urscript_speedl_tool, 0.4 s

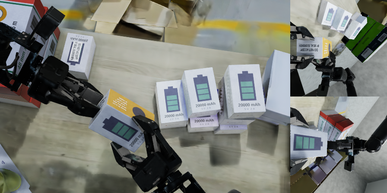R -37 665 135, -61 9 78, 56 -64 52, 73. L -104 643 185, 83 41 -38, -4 -64 -77, 37. Camera 899, 0 95 30, 100 0 0

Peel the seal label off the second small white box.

speedl(in_tool([0.000, 0.000, 0.000, 0.00, 0.00, 0.00]), a=5) # right
rq_move(120) # right
speedl(in_tool([0.000, 0.000, 0.004, 0.00, 0.00, -0.01]), a=5) # left
rq_move(216) # left
